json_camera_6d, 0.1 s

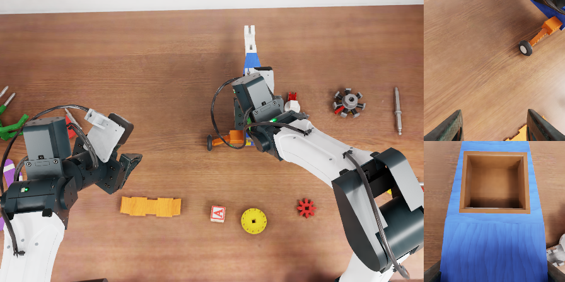R 99 -83 920, -1 -32 95, 100 -3 0, 56. L -165 21 765, 45 -25 85, 82 50 -29, 50. Camera 904, -1 -36 -93
{"right": {"position": [0.099, -0.083, 0.920], "rotation": [-0.030, -0.947, -0.321, 1.000, -0.030, -0.004], "gripper": 0.056}, "left": {"position": [-0.165, 0.021, 0.765], "rotation": [0.352, -0.829, -0.434, 0.819, 0.497, -0.286], "gripper": 0.050}}

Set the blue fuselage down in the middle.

{"right": {"position": [0.084, -0.089, 0.900], "rotation": [-0.109, -0.938, -0.330, 0.991, -0.127, 0.031], "gripper": 0.015}, "left": {"position": [-0.165, 0.021, 0.765], "rotation": [0.352, -0.829, -0.435, 0.818, 0.498, -0.287], "gripper": 0.051}}
